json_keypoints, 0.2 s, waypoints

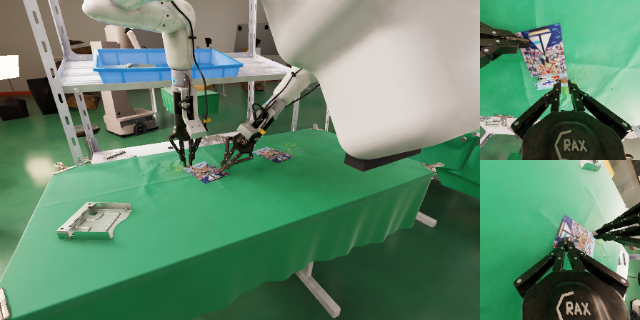R 340 90 15, 2 71 -70, 72 48 50, 0. L 424 180 29, 7 0 -100, -7 100 0, 17. Camera -345 385 381, 81 -43 -40, -47 -88 0
{"right": {"points": [337.7, 4.3, 99.8, 333.2, 84.8, 10.3, 347.6, 94.3, 20.4]}, "left": {"points": [415.5, 179.3, 148.8, 423.0, 198.2, 29.1, 425.6, 161.0, 29.2]}}

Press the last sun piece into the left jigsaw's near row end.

{"right": {"points": [337.9, 4.4, 100.0, 333.2, 84.8, 10.4, 347.6, 94.3, 20.5]}, "left": {"points": [418.5, 143.7, 146.8, 426.0, 159.0, 27.0, 430.2, 129.2, 27.3]}}
